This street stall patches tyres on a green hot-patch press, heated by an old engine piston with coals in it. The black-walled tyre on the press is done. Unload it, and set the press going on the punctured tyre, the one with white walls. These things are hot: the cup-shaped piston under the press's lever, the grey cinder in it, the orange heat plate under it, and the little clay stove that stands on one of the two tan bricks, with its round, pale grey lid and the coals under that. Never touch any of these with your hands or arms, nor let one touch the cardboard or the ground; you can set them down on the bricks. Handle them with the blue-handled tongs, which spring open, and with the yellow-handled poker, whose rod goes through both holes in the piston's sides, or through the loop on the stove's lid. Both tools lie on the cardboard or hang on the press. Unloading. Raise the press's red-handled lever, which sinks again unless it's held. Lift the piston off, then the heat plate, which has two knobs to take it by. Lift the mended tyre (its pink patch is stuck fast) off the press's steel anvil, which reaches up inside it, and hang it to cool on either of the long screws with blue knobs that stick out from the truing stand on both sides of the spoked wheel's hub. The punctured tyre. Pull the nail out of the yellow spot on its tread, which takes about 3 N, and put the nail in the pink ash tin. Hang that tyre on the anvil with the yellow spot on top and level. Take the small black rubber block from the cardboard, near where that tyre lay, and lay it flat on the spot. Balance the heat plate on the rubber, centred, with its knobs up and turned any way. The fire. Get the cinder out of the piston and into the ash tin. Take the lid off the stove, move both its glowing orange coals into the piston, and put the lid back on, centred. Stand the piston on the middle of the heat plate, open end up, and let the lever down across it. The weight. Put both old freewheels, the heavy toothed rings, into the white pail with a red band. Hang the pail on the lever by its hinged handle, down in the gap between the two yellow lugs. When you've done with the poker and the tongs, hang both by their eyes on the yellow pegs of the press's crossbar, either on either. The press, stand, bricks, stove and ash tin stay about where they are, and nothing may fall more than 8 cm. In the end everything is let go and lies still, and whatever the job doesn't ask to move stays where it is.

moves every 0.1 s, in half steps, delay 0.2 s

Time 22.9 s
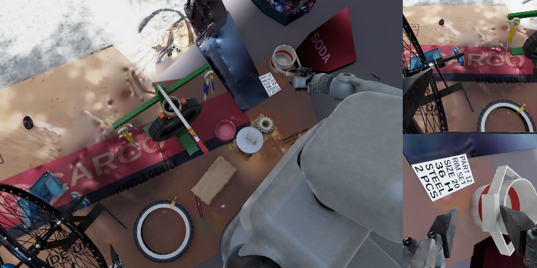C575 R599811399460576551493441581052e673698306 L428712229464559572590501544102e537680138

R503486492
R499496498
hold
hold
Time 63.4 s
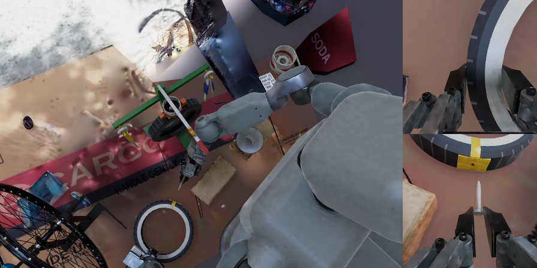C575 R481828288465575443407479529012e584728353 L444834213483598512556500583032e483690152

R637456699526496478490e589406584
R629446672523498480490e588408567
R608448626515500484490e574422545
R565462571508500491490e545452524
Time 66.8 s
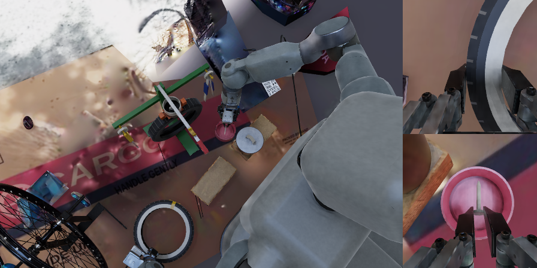C575 R527825345496593462401500511012e604704376 L444834212483598512556500583032e483690152

R509546498
R510546499
R507530499500502497514
R509514498500502497512
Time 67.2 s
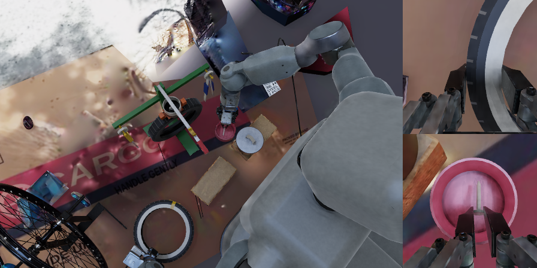C575 R526832345495593462401499511012e602707375 L444834212483598512556500583032e483690152

R506504498500500500509
R505502496
R505502496
R507502496
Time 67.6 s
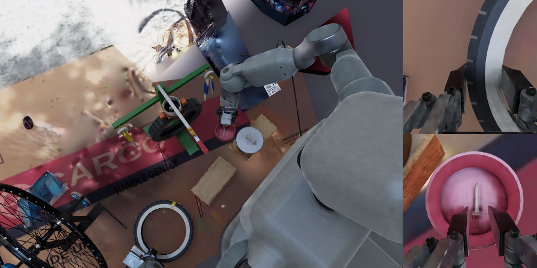C575 R526834345495593463401500512022e601708374 L444834212483598512556500583032e483690152

R507502496
R506476498
R506448498
R502440499500500500519
R496444498500500500519
R499452496500500500532
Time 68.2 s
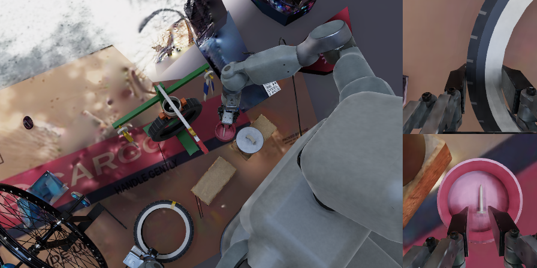C575 R528828345496593463401500512025e603705376 L444834212483598512556500583032e483690152

R500454497498500501523
R500472497498500501514
R500490500
hold
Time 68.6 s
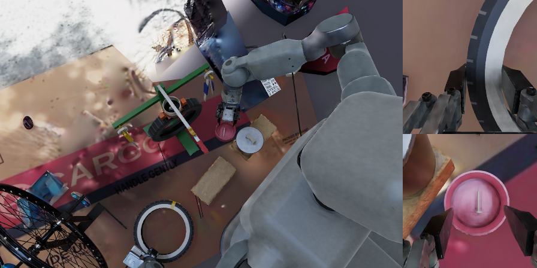C575 R527819345496593462401500511058e606701378 L444834212483598512556500583032e483690152

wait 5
R501496502498508501500
R501494507498516504500
R502492514499528508500
R502488514498536510500
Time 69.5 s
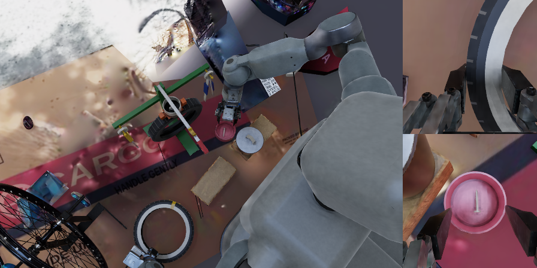C575 R527818346493592462401499515060e609700378 L444834212483598512556500583032e483690152

R505486514496536511500
R502486514496536511500
R502488514496536511500
R502486514496536511500
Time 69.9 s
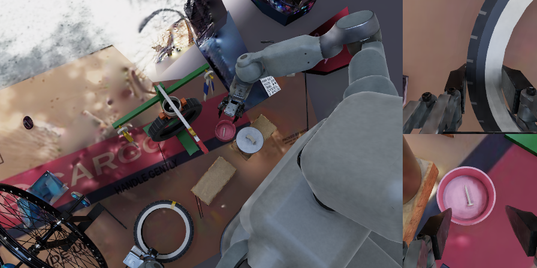C575 R527815349477591465409492540060e619697377 L444834212483598512556500583032e483690152

R505486514496536511500
R505488514496536511500
R503488513498538510500
R503488513498538510500
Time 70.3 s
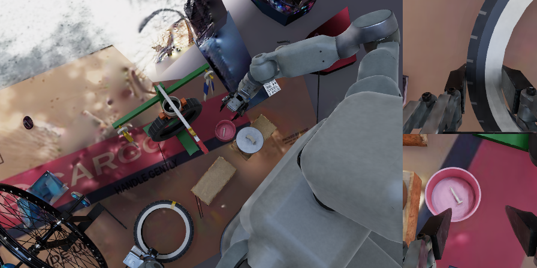C575 R526812354460587472424486564060e630693374 L444834212483598512556500583032e483690152

R504486510496536511500
R506488513496536511500
R505488514496536511500
R505488512495536510500
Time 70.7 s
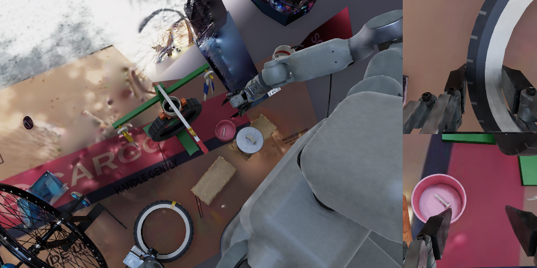C575 R526809358446583484447482583060e637690372 L444834212483598512556500583032e483690152

R502486511496536511500
R502486511496536511500
R501486507496536511500
R498486507496536511500
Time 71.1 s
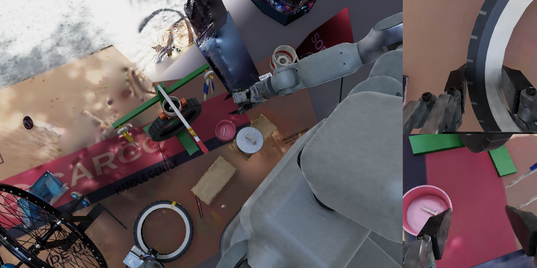C575 R526806362437578499474480594060e642688369 L444834212483598512556500583032e483690152

R495486504496536511500
R493484504496536511500
R487484498495534512500
R489482499495536512500
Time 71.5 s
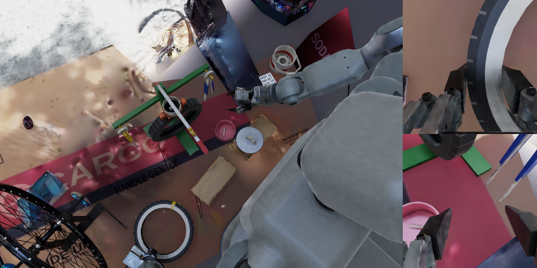C575 R526803366433573516503481598060e644689367 L444834212483598512556500583032e483690152

R489482499495536512500
R486482496496536514500
R483484496498536513500
R483484493495536512500
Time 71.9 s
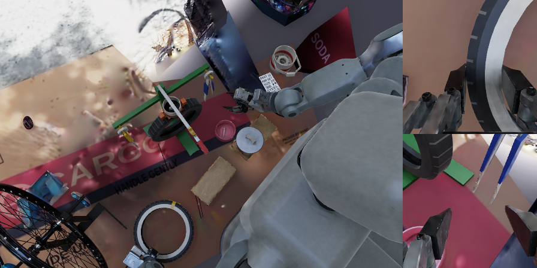C575 R524799367434567533530484594060e644695364 L444834212482598512556500583032e483690152

R482482495495538512500
R483482496495538512500
R482482495495536512500
R483482499496536511500
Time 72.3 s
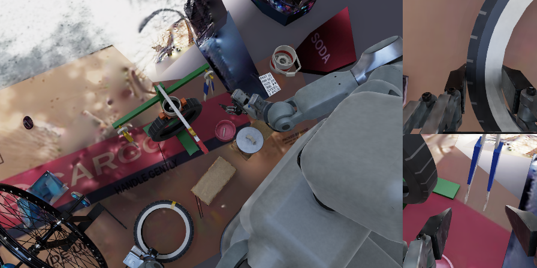C575 R521796368440563550556489582060e641705360 L444834212482598512556500583032e483690152

R480484499496536514500
R480488502496536514500
R482506513498522507500
R482516521498508501500
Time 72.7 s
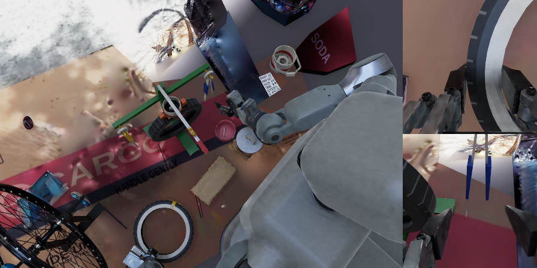C575 R518792368449559563577497564060e636717353 L444834212482598512556500583032e483690152

R486518526
R484512522
R489512515
R491510514
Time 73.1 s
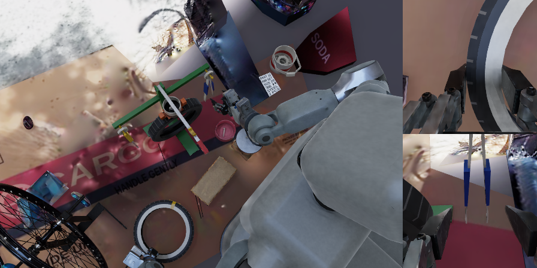C575 R515794372453559566581499559060e632721350 L444834212482598512556500583032e483690152

R492508509501502502500
R492508509
R492506507
R491504508
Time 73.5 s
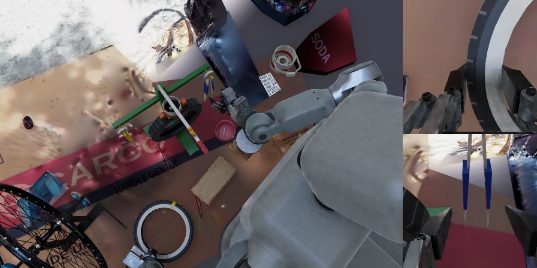C575 R514796374453559566581499558060e631722350 L444834212482598512556500583032e483690152

R491504508
R495504507
R497504503
hold
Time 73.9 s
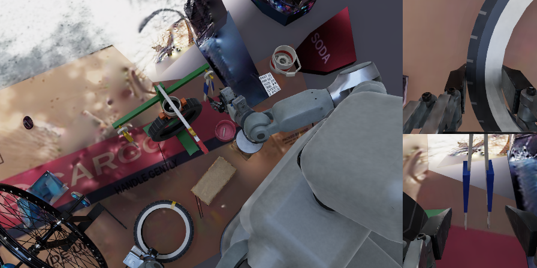C575 R513797375453558566581499558060e630723350 L444834212482598512556500583032e483690152

hold
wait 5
R495504510498504501500
R490510516
R484518527500506500500
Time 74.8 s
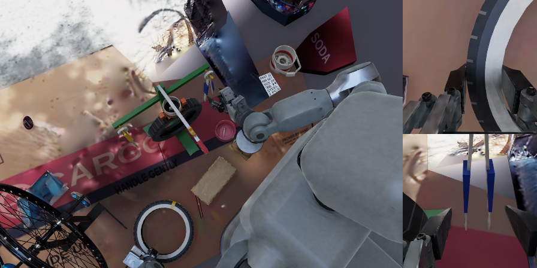C575 R512798375453559566582499558060e629724350 L444834212482598512556500583032e483690152

R481526533500506500500
R482526531
R487524530
R495514518502502499460
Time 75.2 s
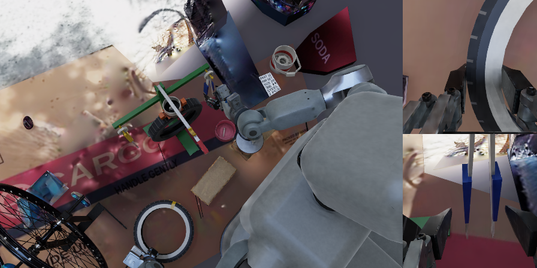C575 R508802380455559567583501555060e625726349 L444834212482598512556500583032e483690152

R498504507502500499460
R500500500500500500461
R501500502500500500479
R503500500500500500489
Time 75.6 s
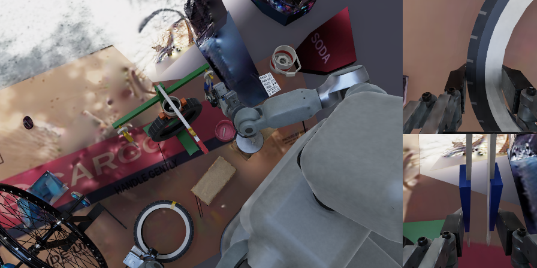C575 R507804383456558568584500555027e623727349 L444834212482598512556500583032e483690152

R500500500500500500493
R500500500500500500493
R503500500500500500493
R503494500
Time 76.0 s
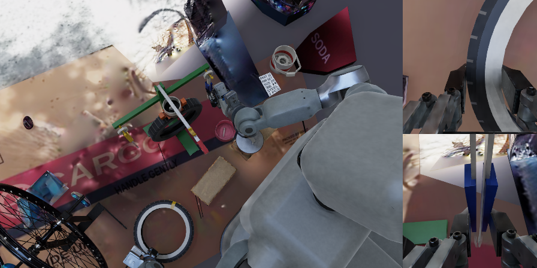C575 R507804383456558568584500555019e623727349 L444834212482598512556500583032e483690152

R500490500
R506488492
R514488485
R520492474
R523494469
R527494463
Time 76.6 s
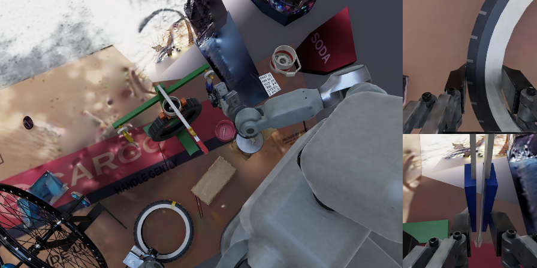C575 R508802382456558568584501554019e625726349 L444834212482598512556500583032e483690152

R526492466
R517496477
R520484469
R531470460
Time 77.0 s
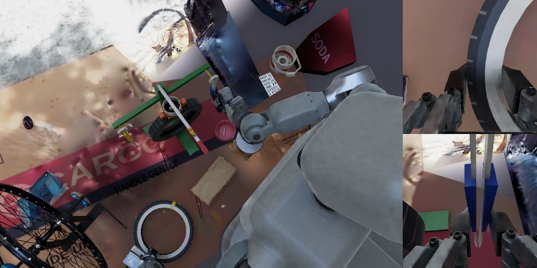C575 R512800376456558568584501554019e628725348 L444834212482598512556500583032e483690152

R521480466
R508494485
R505498496
R504498499
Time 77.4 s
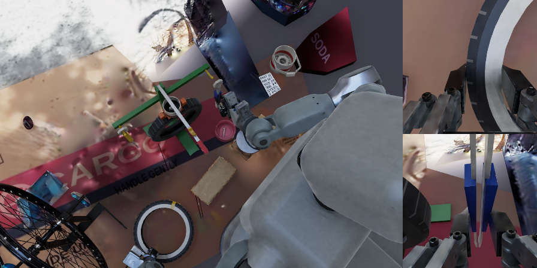C575 R516797370455558568584501555019e631724348 L444834212482598512556500583032e483690152

hold
hold
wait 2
L503500497499500498515
L503500497499500498515
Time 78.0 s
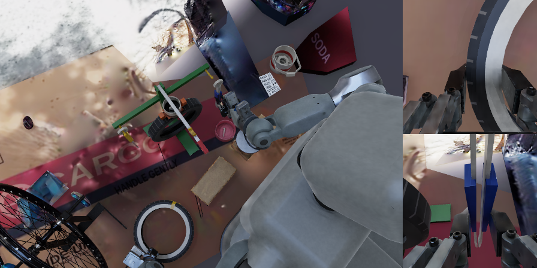C575 R516796370455558568584501555019e631724348 L444834212482598512556500583032e483690152

L500500500500500500511
hold
hold
hold
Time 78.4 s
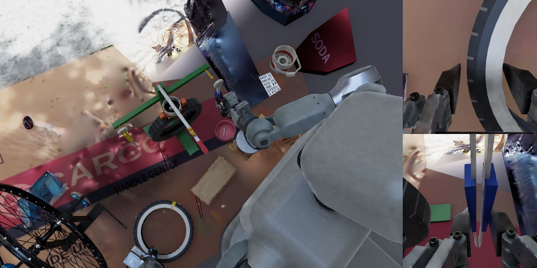C575 R516796370456558568584500554019e631724348 L445835212483598511556500583046e483689152

hold
L503484500504506502500
L506466498508514506500
L514444495514524509500
L523430499518530511500
L530434511516532510500
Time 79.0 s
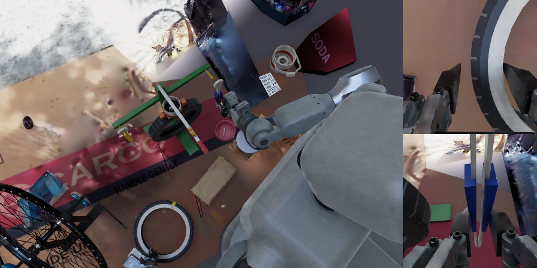C575 R516796370456558568584500555019e631724348 L444829212480596517561499579046e480682152

L541446528516534510500
L542454548518534511500
L546460555516532510500
L544460562518532508500
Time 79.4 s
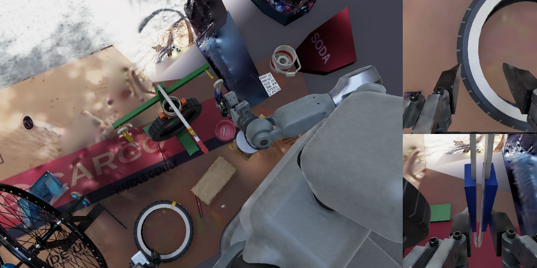C575 R516796370456558568584500555019e631724348 L447816216476590535578497562046e470664155

L541460562519532510500
L527478534511518506500
L515496508
L506500500
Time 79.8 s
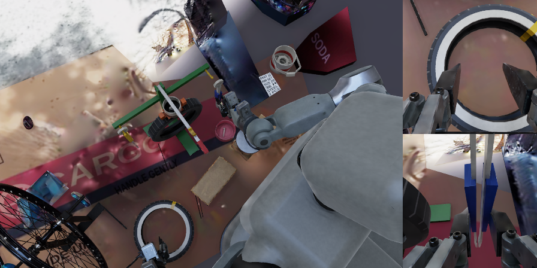C575 R516796370456558568584500555019e631724348 L454808228479583551590497543046e466661158

L504500502
L504500502
L504500502
L504500502
L504500502
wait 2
L501500502e500500500
L497496508501504502500e500500500
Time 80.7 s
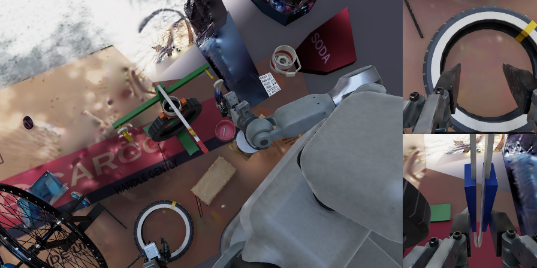C575 R516796370456558568584500555019e631724348 L455808229479583552591497542046e466661158

L492490518504508507500e502502499
L485486529505510512500e503504497
L483482536508512515500e505508496
L483476547510518518500e503508497
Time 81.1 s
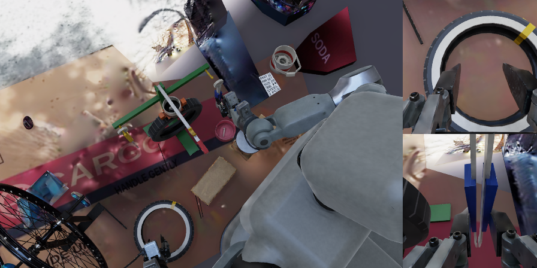C575 R516796370456558568584500555019e631724348 L455807231479582554593499538046e467661157

L481472554511520519500e503510497
L480466562514522522500e503512497
L481460570514524525500e503514497
L485456574515526527500e503516497
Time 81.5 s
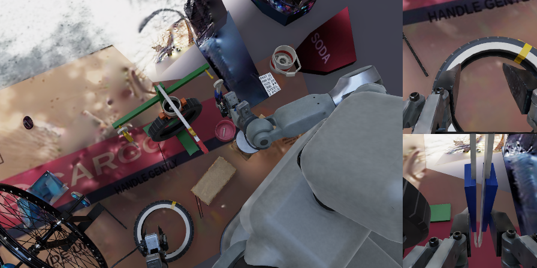C575 R516796370456558568584500555019e631724348 L452802241477574563596509525046e468663157

L490450583518530530500e503518500
L497444588519532531500e501522502
L502440591521532533500e498522504
L509436593523534533500e495524507
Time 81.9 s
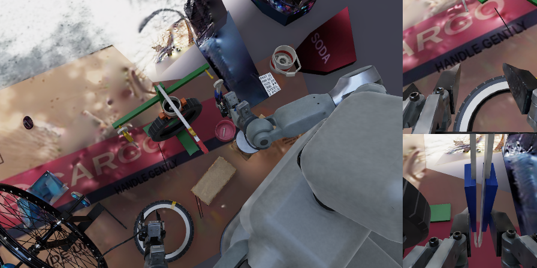C575 R516796370456558568584500555019e631724348 L451792257478561576596528505046e468667156

L521432593523538533500e492524509
L525430590523538536500e492522512
L531428587523538536500e489522515
L541430581523540536500e486520518
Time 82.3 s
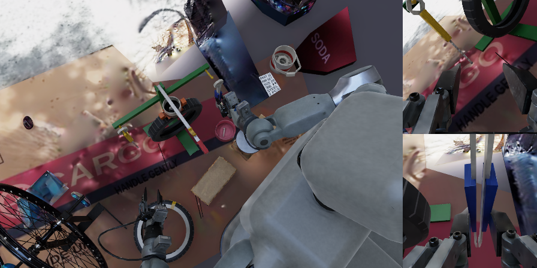C575 R516796370456558568584500555019e631724348 L455778277488543589585552486046e467671158

L547432575523540538500e485518519
L555438566522540537500e483518520
L559440558520542535500e480514523
L561446548520542535500e479510524
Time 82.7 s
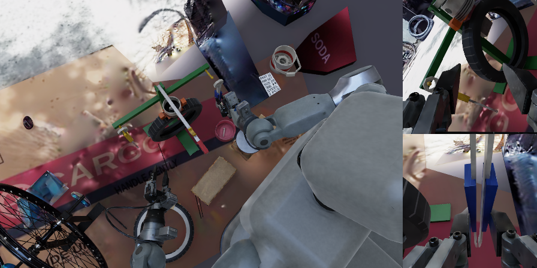C575 R516796370456558568584500555019e631724348 L466764293507527596560576475046e465676161

L560454538520540535500e478508527
L559464528518538532500e478504527
L551472519515538532500e479502524
L547480512512536532500e480498523
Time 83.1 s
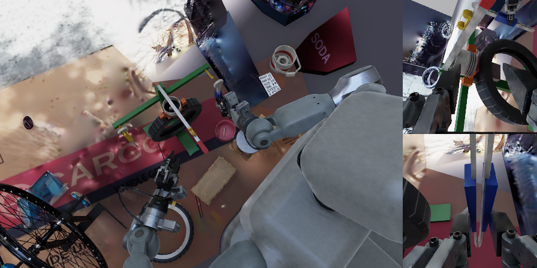C575 R516796370456558568584500555019e631724348 L480754302531518593530592473046e461678166

L541486507511532530500e480496523
L535490501510530526500e482494521
L531494496508528525500e483494520
L523498496507524523500e486494518
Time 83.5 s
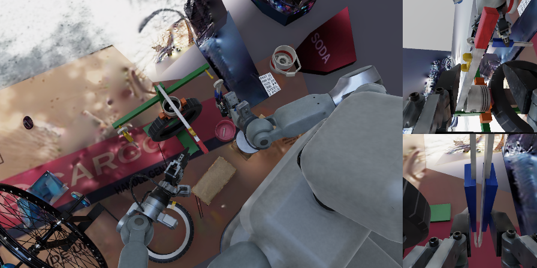C575 R516796370456558568584500555019e631724348 L491751303550519584501597477046e457678171

L517500495505520517500e488494516
L513502497503516513500e491494514
L507502496502512511500e492496509
L502502496501506507500e495496504
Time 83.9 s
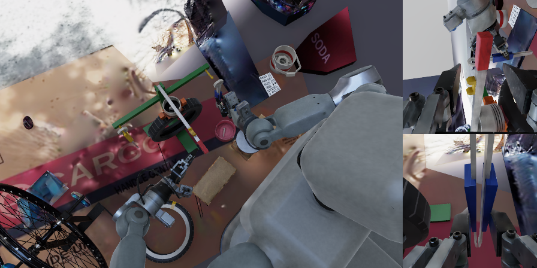C575 R516796370456558568584500555019e631724348 L496751302561524576483597483046e454676174

Le498498501
hold
hold
hold
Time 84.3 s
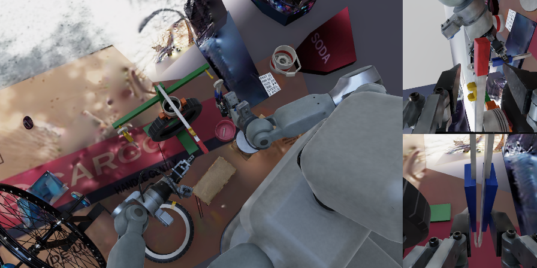C575 R516796370456558568584500555019e631724348 L497751302563526573478596485046e453676175

hold
L505504509
L513506518
L530512535499500498493
L541516544499500498493
L532482530491502492488
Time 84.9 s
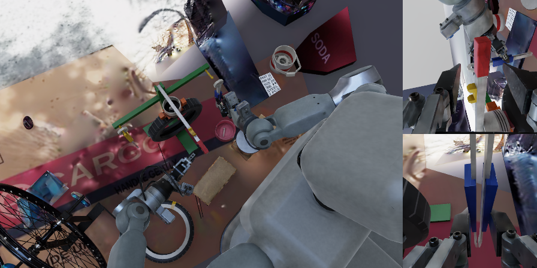C575 R516796370456558568584500555019e631724348 L498752305562526573478596484045e452677177

L514448517481502485491
L498422515477500483487
L493414517477500483491
L490412519477502483494e487458509
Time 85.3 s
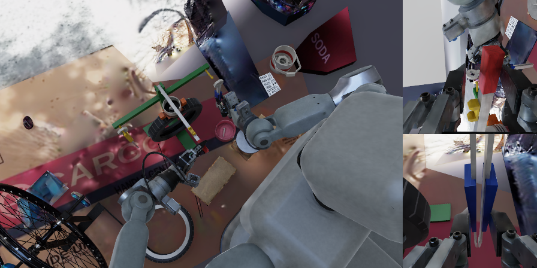C575 R516796370456558568584500555019e631724348 L503748310565529570486595473033e451678180

L487412522477502483500e482458519
L486416523476502484500
L484420524476502484500
L490452516488502492500
